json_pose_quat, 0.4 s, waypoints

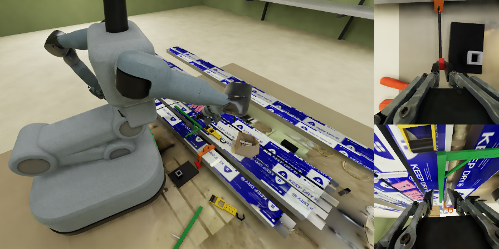R 385 117 138, -13 58 -80, -97 -24 -2, 37. L -76 538 58, 42 9 -91, 23 -97 1, 12. Camera -43 -671 973, 29 64 -71, 91 -41 0
{"right": {"position": [0.385, 0.117, 0.138], "rotation": [0.200, -0.749, 0.584, 0.242], "gripper": 0.037}, "left": {"position": [-0.076, 0.538, 0.058], "rotation": [0.020, -0.969, -0.116, -0.217], "gripper": 0.012}}

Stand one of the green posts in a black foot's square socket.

{"right": {"position": [0.373, 0.147, 0.096], "rotation": [0.200, -0.748, 0.585, 0.242], "gripper": 0.038}, "left": {"position": [-0.063, 0.543, 0.050], "rotation": [0.019, -0.971, -0.116, -0.210], "gripper": 0.000}}
